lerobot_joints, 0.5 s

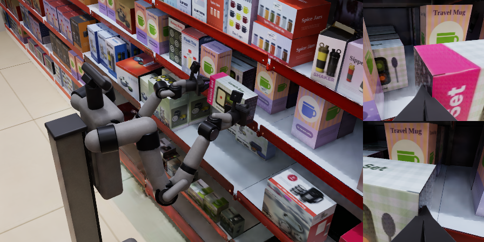R joints -2 21 20 -144 34 52 -8, 592 -220 139, 96 28 -2, 28 -96 1, 0. L joints -3 -5 -23 -140 -6 57 2, 598 19 143, 96 -28 -1, -28 -96 -2, 0. Torso joints 638. Base. Camera -443 -1294 1072, 46 69 -56, 83 -55 0
{"right_j1.pos": -1.6, "right_j2.pos": 21.3, "right_j3.pos": 19.6, "right_j4.pos": -143.8, "right_j5.pos": 34.1, "right_j6.pos": 52.3, "right_j7.pos": -8.3, "right_grip.pos": 0, "left_j1.pos": -3.1, "left_j2.pos": -5.3, "left_j3.pos": -22.9, "left_j4.pos": -140.1, "left_j5.pos": -6.0, "left_j6.pos": 56.5, "left_j7.pos": 2.3, "left_grip.pos": 0, "t1.pos": 637.8, "forward.pos": 0.0, "left.pos": 0.0, "turn_left.pos": 0.0}

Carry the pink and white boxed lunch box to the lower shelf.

{"right_j1.pos": 5.2, "right_j2.pos": 23.8, "right_j3.pos": 9.6, "right_j4.pos": -144.2, "right_j5.pos": 30.8, "right_j6.pos": 43.0, "right_j7.pos": -2.6, "right_grip.pos": 0, "left_j1.pos": 5.1, "left_j2.pos": 1.5, "left_j3.pos": -18.1, "left_j4.pos": -142.2, "left_j5.pos": -5.4, "left_j6.pos": 48.5, "left_j7.pos": -1.9, "left_grip.pos": 0, "t1.pos": 637.8, "forward.pos": 0.0, "left.pos": 0.0, "turn_left.pos": 0.0}
